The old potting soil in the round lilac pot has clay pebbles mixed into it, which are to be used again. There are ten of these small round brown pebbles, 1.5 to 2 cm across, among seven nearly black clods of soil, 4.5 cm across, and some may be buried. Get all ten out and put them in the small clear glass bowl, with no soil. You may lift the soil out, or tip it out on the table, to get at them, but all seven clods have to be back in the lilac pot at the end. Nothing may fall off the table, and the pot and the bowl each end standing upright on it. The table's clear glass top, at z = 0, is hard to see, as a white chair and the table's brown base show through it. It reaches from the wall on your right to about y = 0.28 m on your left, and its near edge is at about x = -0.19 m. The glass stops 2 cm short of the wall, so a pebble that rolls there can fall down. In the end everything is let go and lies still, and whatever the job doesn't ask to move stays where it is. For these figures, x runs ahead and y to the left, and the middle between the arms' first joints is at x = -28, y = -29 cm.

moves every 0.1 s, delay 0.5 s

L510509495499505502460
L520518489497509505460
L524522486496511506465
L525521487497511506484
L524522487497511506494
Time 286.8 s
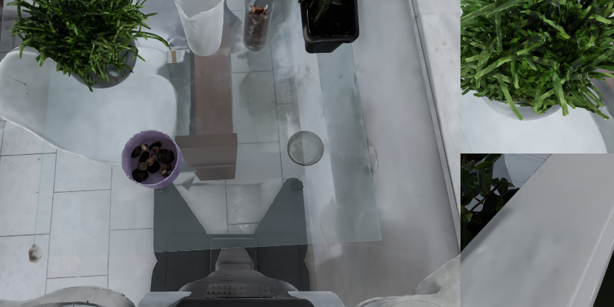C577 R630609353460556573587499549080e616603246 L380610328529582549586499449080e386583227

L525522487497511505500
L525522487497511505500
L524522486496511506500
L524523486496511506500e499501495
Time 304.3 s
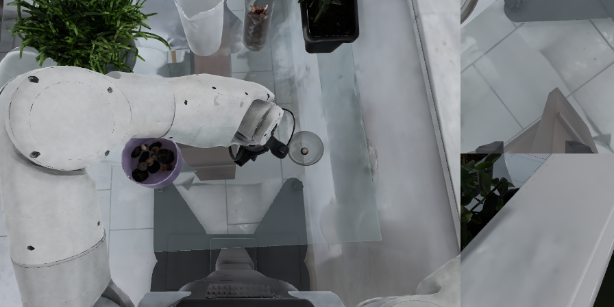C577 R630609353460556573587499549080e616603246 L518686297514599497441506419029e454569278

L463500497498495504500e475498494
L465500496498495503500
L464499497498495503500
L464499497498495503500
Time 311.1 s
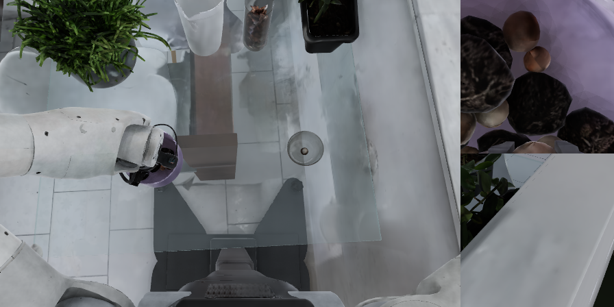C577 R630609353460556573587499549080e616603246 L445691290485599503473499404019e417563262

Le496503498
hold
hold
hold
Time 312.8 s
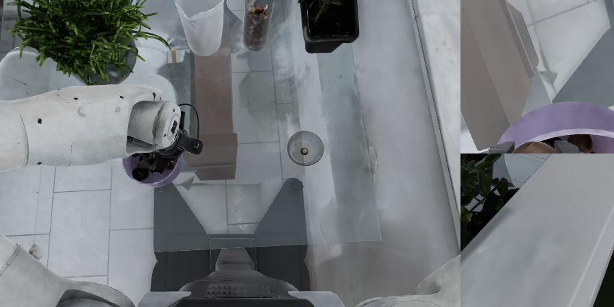C577 R630609353460556573587499549080e616603246 L472680295506600501467503406019e421561263

L536503504501503498490
L536503504501502497490
L536504504500502497490
L536504504500502498490
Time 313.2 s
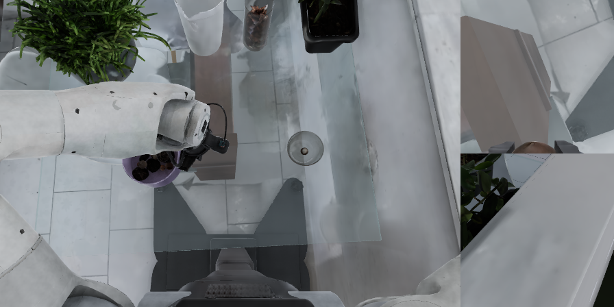C577 R630609353460556573587499549080e616603246 L485681296509600501464504407019e427565269

L536504504500502498490
L536504504500503498490
L536504504500503498490
L536503504500502497490
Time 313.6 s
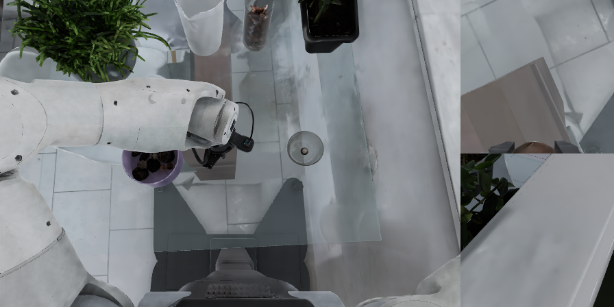C577 R630609353460556573587499549080e616603246 L502683298513599501460506408019e437569275

L536503504501502497490
L536503504501502497490
L537504503500503498490
L536504504500503498490
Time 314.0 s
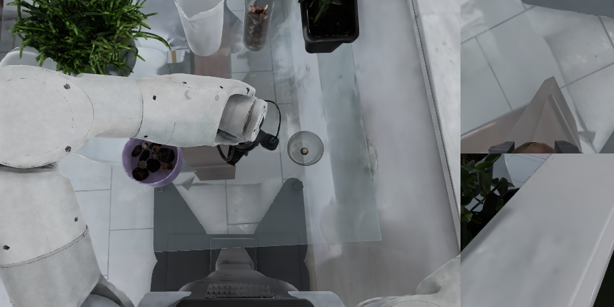C577 R630609353460556573587499549080e616603246 L516684300515599501457508410019e447573279

L537505504500502497490
L535509504500502497490
L534512503500502498490e532511497
L519508502e522503496
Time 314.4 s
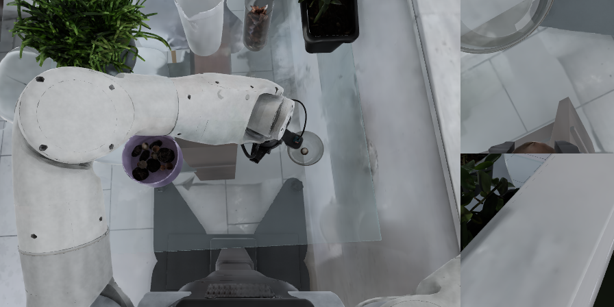C577 R630609353460556573587499549080e616603246 L529685301518598502455510411019e456577280

L512511503501501499490
L514514504501501498490
L516516501500502499490
L509509502
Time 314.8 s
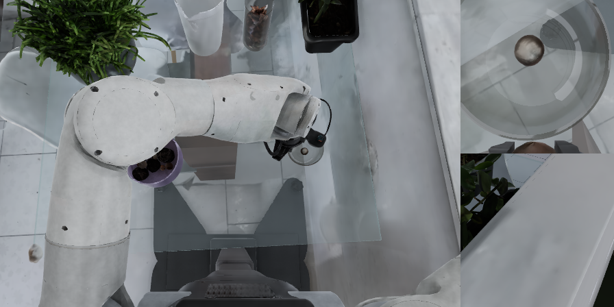C577 R630609353460556573587499549080e616603246 L544688303522598501452511413019e467582281

L504509501
L503510501e510503497
L504511500e511502496
L502508502
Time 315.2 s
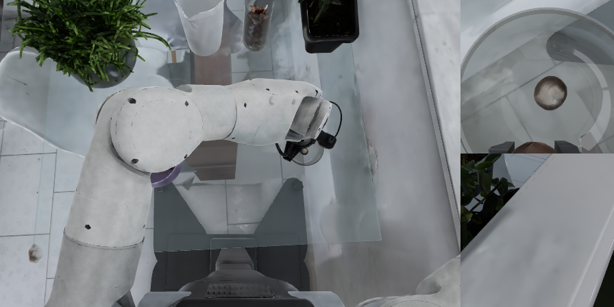C577 R630609353460556573587499549080e616603246 L551693303524597501451513414019e474586280

L502507502
L502506500
L502505501
L502505501
